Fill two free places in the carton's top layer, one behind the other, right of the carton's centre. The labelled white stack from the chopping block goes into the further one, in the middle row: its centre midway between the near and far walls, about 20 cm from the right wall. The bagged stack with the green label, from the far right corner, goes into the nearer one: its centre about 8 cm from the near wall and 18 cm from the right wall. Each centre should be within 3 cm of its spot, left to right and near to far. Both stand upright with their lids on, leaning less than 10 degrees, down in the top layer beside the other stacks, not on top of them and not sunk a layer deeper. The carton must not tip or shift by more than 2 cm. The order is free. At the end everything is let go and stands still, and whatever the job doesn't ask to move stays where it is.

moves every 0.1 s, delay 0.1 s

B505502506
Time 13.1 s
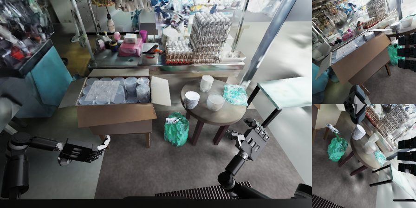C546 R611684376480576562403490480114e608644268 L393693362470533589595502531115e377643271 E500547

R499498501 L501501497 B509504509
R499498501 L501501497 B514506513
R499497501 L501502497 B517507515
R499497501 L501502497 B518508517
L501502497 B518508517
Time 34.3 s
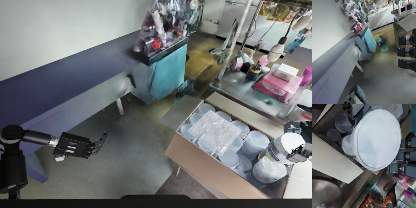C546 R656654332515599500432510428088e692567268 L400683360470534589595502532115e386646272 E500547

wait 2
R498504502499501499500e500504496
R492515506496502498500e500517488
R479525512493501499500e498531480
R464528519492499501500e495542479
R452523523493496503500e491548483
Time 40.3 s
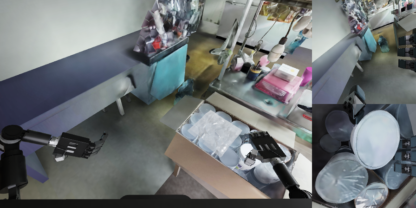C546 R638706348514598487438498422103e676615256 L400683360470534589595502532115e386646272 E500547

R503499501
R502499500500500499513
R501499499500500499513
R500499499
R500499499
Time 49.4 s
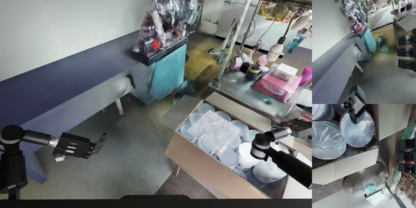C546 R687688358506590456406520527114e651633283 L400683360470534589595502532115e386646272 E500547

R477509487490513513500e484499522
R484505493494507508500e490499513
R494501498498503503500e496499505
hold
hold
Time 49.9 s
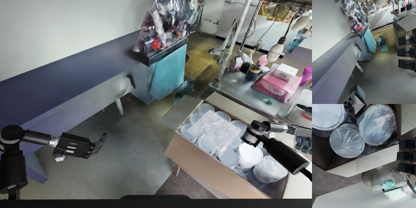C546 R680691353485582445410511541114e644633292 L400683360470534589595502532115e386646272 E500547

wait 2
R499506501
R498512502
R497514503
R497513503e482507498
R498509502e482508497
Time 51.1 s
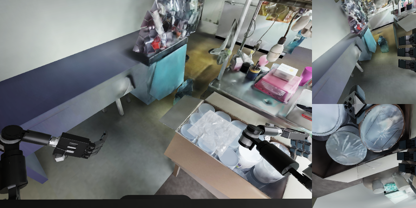C546 R679701354484582446410511542114e636636292 L400683360470534589595502532115e386646272 E500547

R496502499e488504496
R494502499499499500500
R495502498498498499500
R496503499497498498500
R497505499496498498500
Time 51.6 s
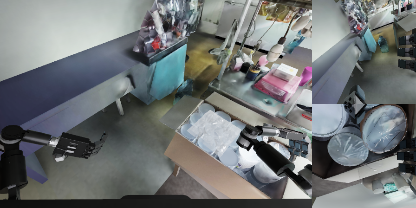C546 R677702353486582444409512540114e632638292 L400683360470534589595502532115e386646272 E500547

R499505499496498498494
R501505500496497498494
R501505500497498498500
R500505500497498498500
R500504500498499499490
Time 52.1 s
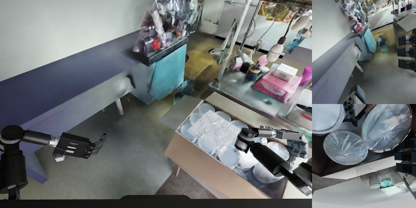C546 R677704353492578438409519536109e629638294 L400683360470534589595502532115e386646272 E500547

R500502500500500500490
R500501500500500501494
R501501500500500501492
hold
R499502499
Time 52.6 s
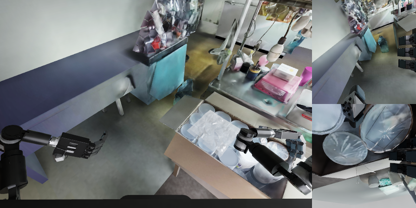C546 R677705353493577437408520534091e628638294 L400683360470534589595502532115e386646272 E500547

R499495500
R498490499
R499486500
R500485500
R500485500
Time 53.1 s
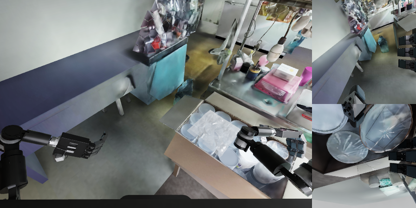C546 R676701353492577437408518534091e630638293 L400683360470534589595502532115e386646272 E500547

R501485499
R501491499
R501497500
hold
hold
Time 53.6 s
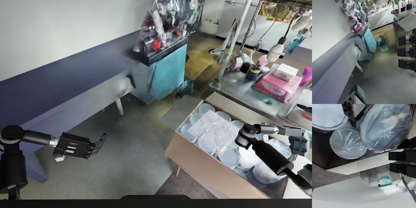C546 R676697353492577437408518535091e632638292 L400683360470534589595502532115e386646272 E500547

hold
R500493500
R500487500500501500500
R500485500
R500486500500502500500
R500486501
R500485501
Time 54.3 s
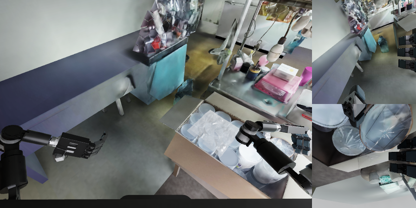C546 R676691352491577437409518536091e633637293 L400683360470534589595502532115e386646272 E500547

R500485501500502499500
R500487500
R500487501
R500486501501501500500
R500485501501502500500
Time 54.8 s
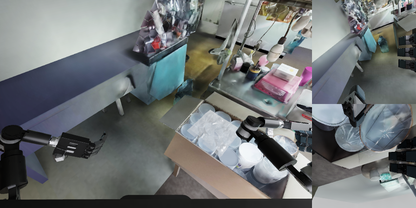C546 R676684353490577437410519538091e634636294 L400683360470534589595502532115e386646272 E500547

R500485500
R500486500500502500500
R500486500
R500485501
R500487501500501500500
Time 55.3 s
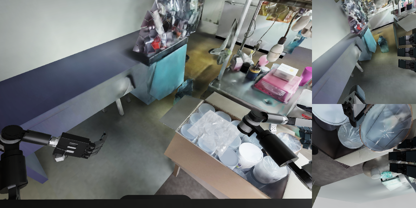C546 R676676353488577437411519540091e635635296 L400683360470534589595502532115e386646272 E500547

R500487501500502500500
R500486501
R500485501500502500500
R500485500
R500485500
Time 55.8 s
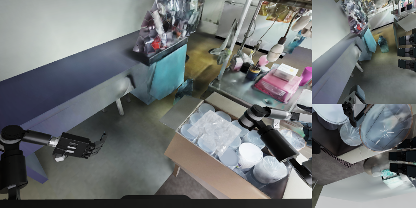C546 R676669353486577437412519543091e635633298 L400683360470534589595502532115e386646272 E500547

R501486501501502500500
R501486501
R500487501
R500493500
R500498500
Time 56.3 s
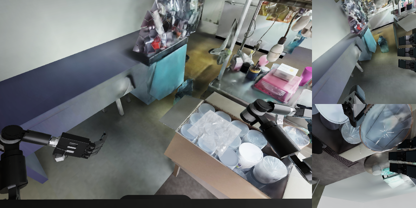C546 R676663353485577438413519545091e636632300 L400683360470534589595502532115e386646272 E500547

hold
hold
R488500496499501499500e492503500
R459503484e475511494
R427505467499501498500e455520484
R408506450499503498500e442524475
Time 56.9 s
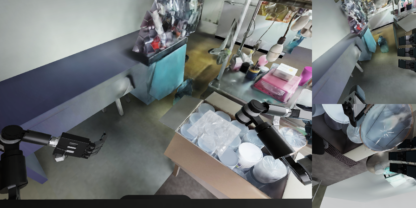C546 R665662349485577438414520546091e629634299 L400683360470534589595502532115e386646272 E500547

R406504439500505501500e439520469
R420501440501506503500e448514469
R449500458501505502500e467507478
R478500483e485502491
R496500497
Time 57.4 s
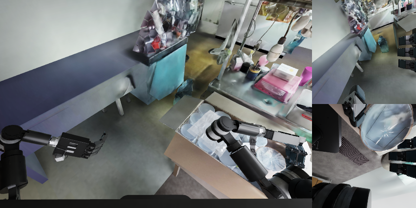C546 R627664323479577440417519553091e606643286 L400683360470534589595502532115e386646272 E500547

hold
hold
hold
R500505500
R499511500
R499514499500499500500
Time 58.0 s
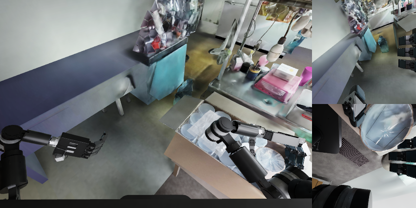C546 R628665323479578441418519553091e605643285 L400683360470534589595502532115e386646272 E500547

R500514499
R500514498
R499514499499499500500e493502489
R499513499e493502490
R499513499500498500500
